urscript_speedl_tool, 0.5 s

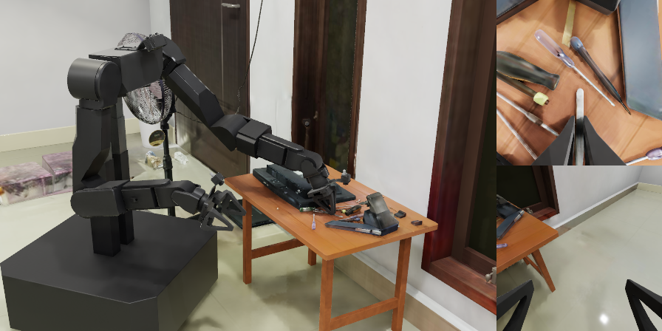R -35 701 1478, 89 34 -32, -34 1 -94, 99. L 271 786 1721, 41 89 -22, -45 -1 -89, 8. Camera 805, 0 34 94, 100 0 0

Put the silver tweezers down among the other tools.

speedl(in_tool([0.000, 0.000, 0.000, 0.00, 0.00, 0.00]), a=5) # right
rq_move(3) # right
speedl(in_tool([-0.007, 0.007, 0.022, 0.00, 0.00, 0.00]), a=5) # left
rq_move(255) # left
